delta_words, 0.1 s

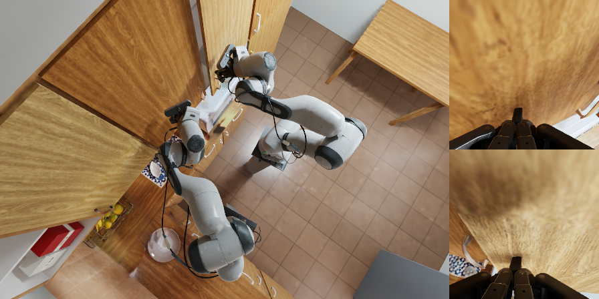R -37 1001 588, -61 73 30, 44 0 90, 2. L -230 1024 393, -35 67 65, 88 0 47, 0. Camera 1785, 0 98 18, 100 0 0

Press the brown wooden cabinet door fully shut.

R left 17 up 2 away 9 cw 1 close 1 L up 1 away 3 tipaway 0 close 1
